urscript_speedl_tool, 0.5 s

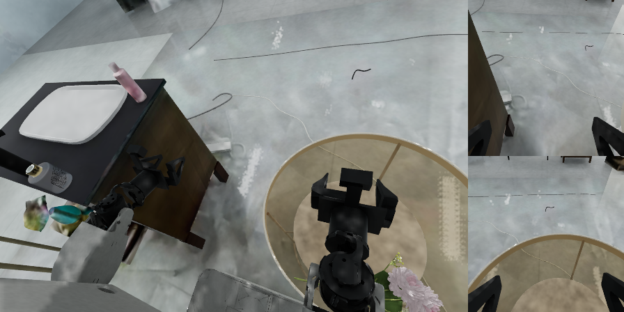R 107 459 198, 32 36 88, 94 -2 -34, 89. L -353 476 350, 32 39 86, 94 -4 -33, 89. Camera 728, -25 80 54, 95 30 0

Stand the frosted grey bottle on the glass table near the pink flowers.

speedl(in_tool([0.000, 0.000, 0.000, 0.00, 0.00, 0.00]), a=5) # right
rq_move(0) # right
speedl(in_tool([0.082, -0.012, -0.096, 0.04, 0.03, 0.02]), a=5) # left
rq_move(3) # left
